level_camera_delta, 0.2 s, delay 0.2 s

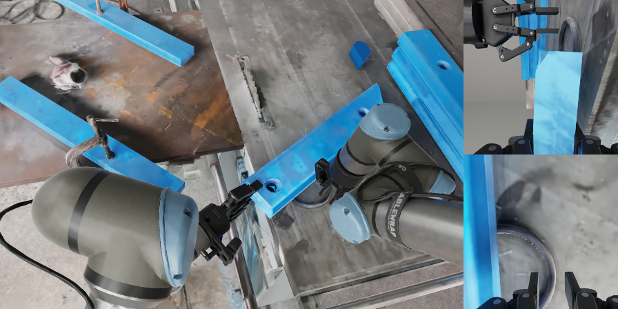R 315 781 384, 0 100 0, 66 0 -75, 28. L 127 767 385, 74 6 66, -4 100 -4, 35. Camera 814, 8 84 53, 100 -9 0

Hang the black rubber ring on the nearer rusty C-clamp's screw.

R500508500500500500501 L485483518498504502466
